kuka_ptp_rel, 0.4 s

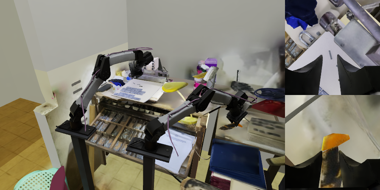R joints -44 160 136 -27 -2 1, 463 -675 -49, 47 -42 -78, -69 -72 -3, 33. L joints -32 133 134 -74 -49 -66, 471 54 177, 58 53 -62, 66 -75 -2, 29. Camera -669 -429 683, 83 30 -47, 34 -94 0

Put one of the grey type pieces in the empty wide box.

R: PTP_REL {A1 -0.06, A2 0.28, A3 0.34, A4 -0.29, A5 0.28, A6 0.06}
R: GRIP(0.0)
L: PTP_REL {A1 0.00, A2 0.00, A3 0.00, A4 0.02, A5 0.00, A6 0.08}
L: GRIP(27.9)
